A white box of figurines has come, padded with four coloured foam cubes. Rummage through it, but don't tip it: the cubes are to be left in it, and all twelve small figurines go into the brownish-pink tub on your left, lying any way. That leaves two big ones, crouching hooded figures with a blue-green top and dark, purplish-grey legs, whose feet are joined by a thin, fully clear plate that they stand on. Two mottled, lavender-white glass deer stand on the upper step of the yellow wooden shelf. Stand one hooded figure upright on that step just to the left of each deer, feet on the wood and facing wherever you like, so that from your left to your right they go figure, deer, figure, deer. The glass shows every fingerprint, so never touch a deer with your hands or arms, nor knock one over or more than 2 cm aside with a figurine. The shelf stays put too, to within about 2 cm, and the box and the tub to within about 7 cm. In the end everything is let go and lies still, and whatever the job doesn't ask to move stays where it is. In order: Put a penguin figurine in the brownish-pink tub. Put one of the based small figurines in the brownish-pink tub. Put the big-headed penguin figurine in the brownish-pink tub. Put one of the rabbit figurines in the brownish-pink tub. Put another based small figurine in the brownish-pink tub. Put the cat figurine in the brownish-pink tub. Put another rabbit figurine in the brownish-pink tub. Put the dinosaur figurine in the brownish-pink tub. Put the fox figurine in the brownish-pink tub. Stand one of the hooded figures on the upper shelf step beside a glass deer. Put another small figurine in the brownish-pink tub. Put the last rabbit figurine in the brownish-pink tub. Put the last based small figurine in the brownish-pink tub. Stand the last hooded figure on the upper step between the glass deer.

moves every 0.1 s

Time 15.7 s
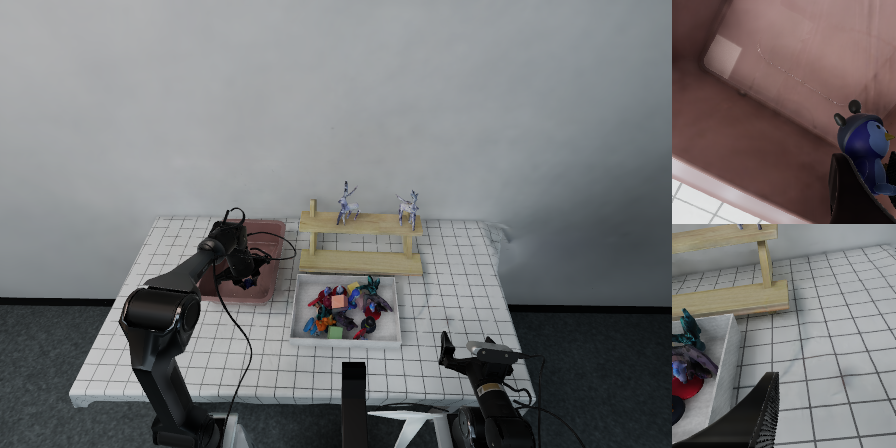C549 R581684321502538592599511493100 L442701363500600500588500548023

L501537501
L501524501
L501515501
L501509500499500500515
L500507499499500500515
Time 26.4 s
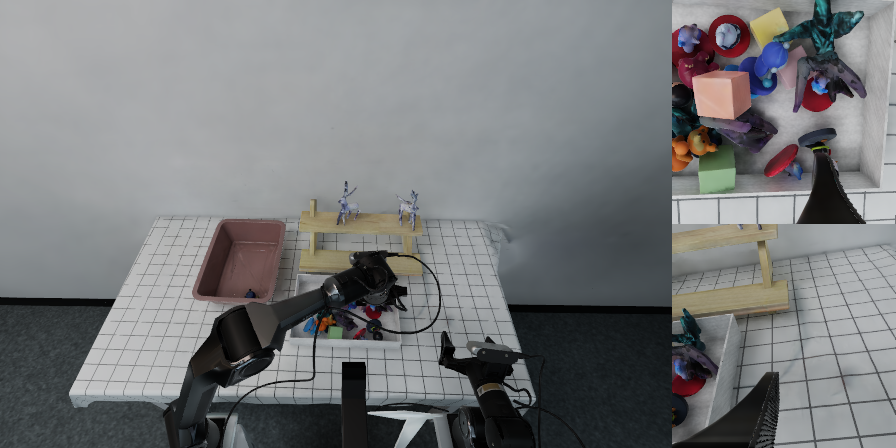C549 R581684321502538592599511493100 L528682342512596524599489492041

L482500488495545507500
L483502486495548506493
L485503485495549504495
L488506486496544502492
L491510487496539500494
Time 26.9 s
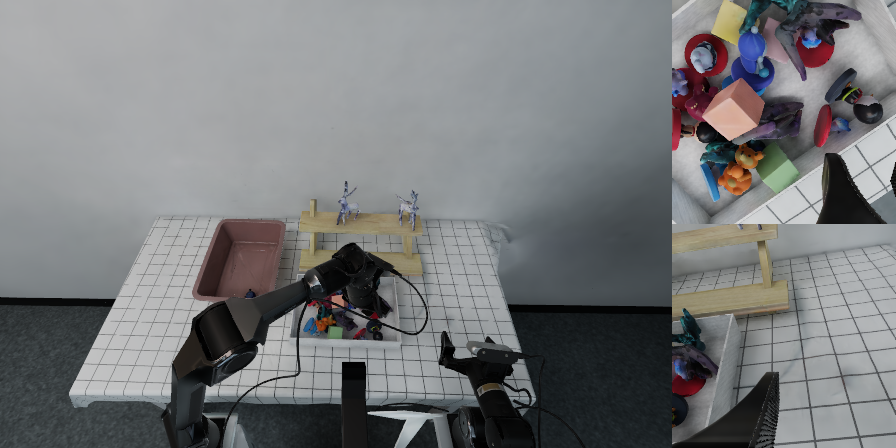C549 R581684321502538592599511493100 L520683335515599506575493434030

L495515491496526500495
L500518495497517500500
L502513500499507500500
L503509502
L503506503
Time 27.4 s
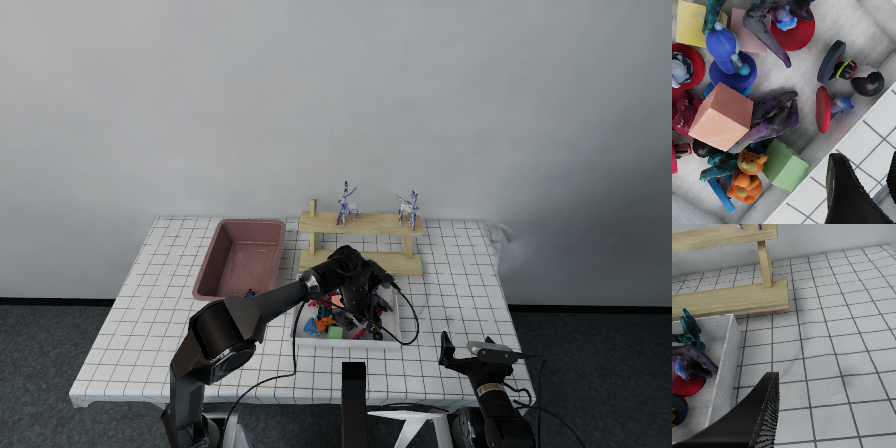C549 R581684321502538592599511493100 L519686333514599500561491421026

L503505504
L503505504
L503505504
L503504503
L502502502
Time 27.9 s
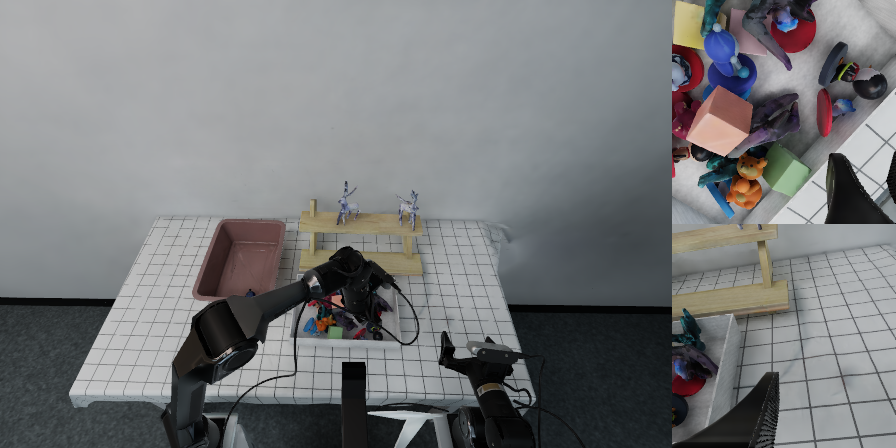C549 R581684321502538592599511493100 L519687333514599500561491421026

L501500502
hold
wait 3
L503511501499497500500
L505523501499495501500
L507541501498491502500
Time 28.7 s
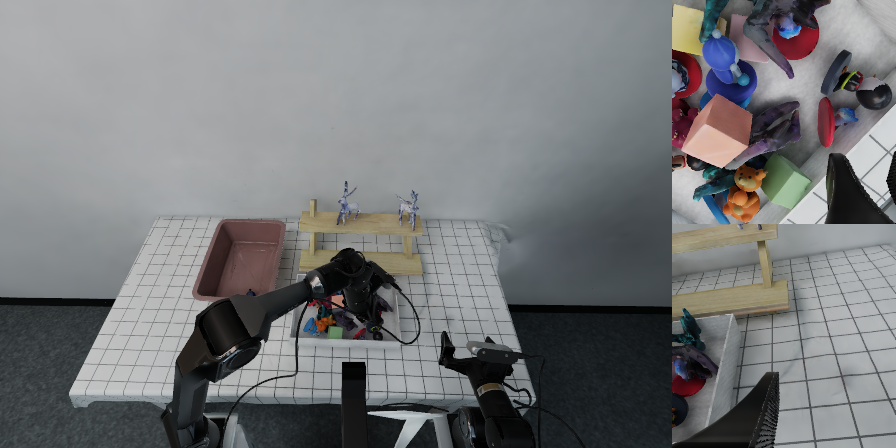C549 R581684321502538592599511493100 L521691334515599500563490423026

L507555500497488503500
L505552499498491502500
L505542498499495501500
L504529498
L504522498
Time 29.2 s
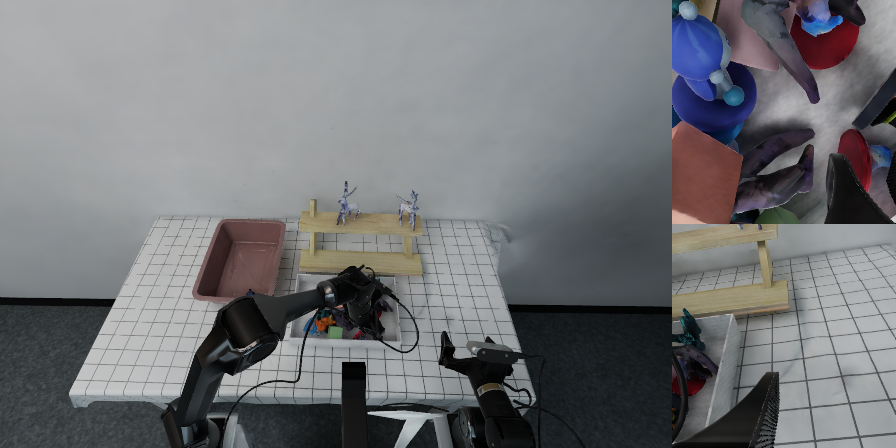C549 R581684321502538592599511493100 L522709335513599499571490430026

L502514497
L501508496
L500503496500501501474
L500502496500501501474
L500502496500500501488
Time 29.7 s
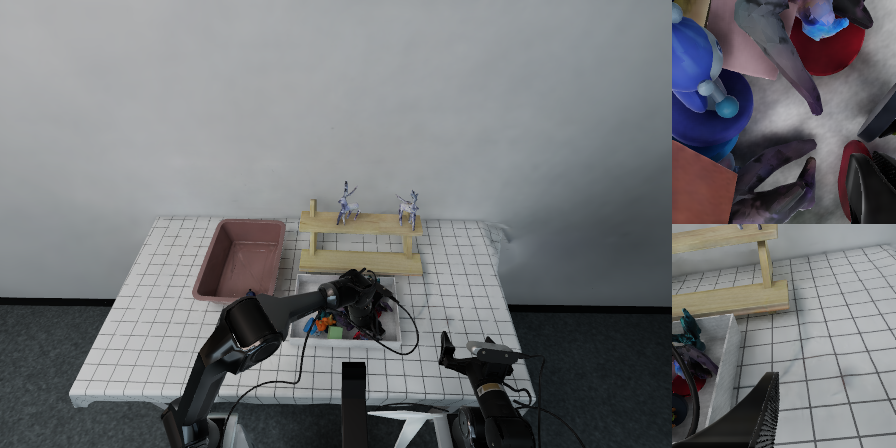C549 R581684321502538592599511493100 L523711335513599499571490430004

L499502496
L499502497
L499501497
L499494499
L499487502
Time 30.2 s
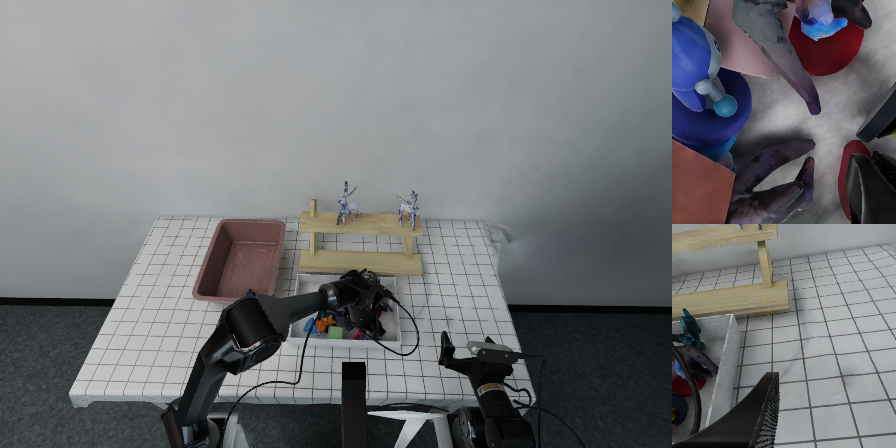C549 R581684321502538592599511493100 L523711335513599500571490430004

L498478505
L499469508
L499460509501501499498
L498453509502500497498
L497445507503500496498
